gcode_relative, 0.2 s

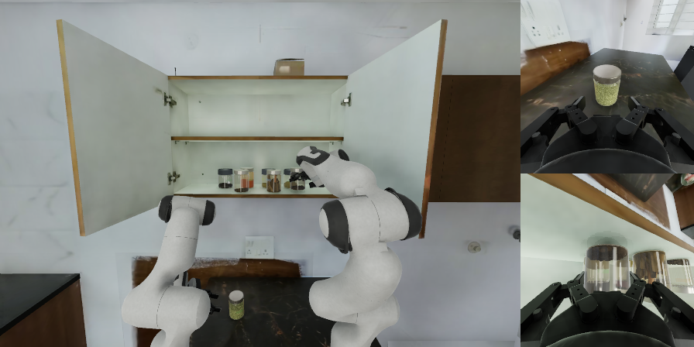R 534 -216 732, 81 41 -43, -45 89 0, 77. L 419 207 105, 29 -85 -44, -95 -31 -3, 85. Camera -577 21 919, 99 -3 -14, -3 -100 0

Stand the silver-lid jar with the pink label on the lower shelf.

T1 G91 G1 X0.3 Y-0.2 Z-3.3 A0.0 B0.0 C0.0 S50.6
T2 G91 G1 X-0.4 Y0.2 Z-0.3 A0.0 B0.0 C0.0 S85.0
